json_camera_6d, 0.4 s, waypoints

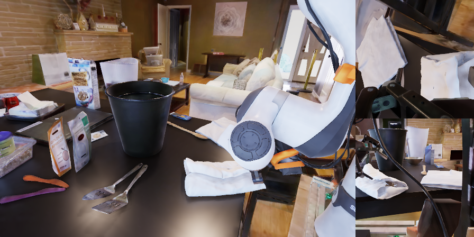R 252 138 637, 37 28 89, 10 94 -34, 89. Camera 481, 3 -91 -41
{"arm": {"position": [0.252, 0.138, 0.637], "rotation": [0.925, -0.212, -0.315, 0.099, 0.936, -0.338], "gripper": 0.089}}

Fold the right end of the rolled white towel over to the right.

{"arm": {"position": [0.255, 0.140, 0.644], "rotation": [0.925, -0.211, -0.316, 0.098, 0.937, -0.336], "gripper": 0.089}}
